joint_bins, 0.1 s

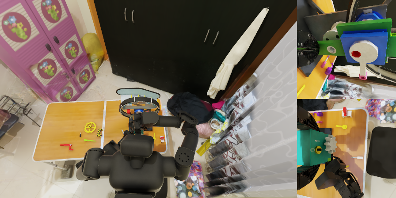R joints -70 -25 79 -122 26 -6 102, 309 19 321, 15 -1 -99, -14 99 -3, 68. L joints -1 30 -46 -84 20 -14 4, 419 30 106, 77 -58 -26, -60 -80 0, 0. Camera -142 -42 1521, 52 -1 -85, 2 -100 2

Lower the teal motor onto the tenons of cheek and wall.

127 125 130 122 137 134 124 66 128 128 128 128 128 128 128 0
